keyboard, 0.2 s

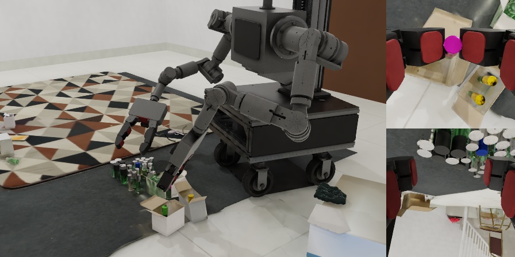R -307 812 1952, -33 57 -75, 94 10 -33, 106. L -107 788 1506, -41 87 26, 43 -6 90, 2. Camera 947, 0 34 94, 100 0 0

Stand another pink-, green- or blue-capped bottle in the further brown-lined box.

L> d5 s4 e1 x2
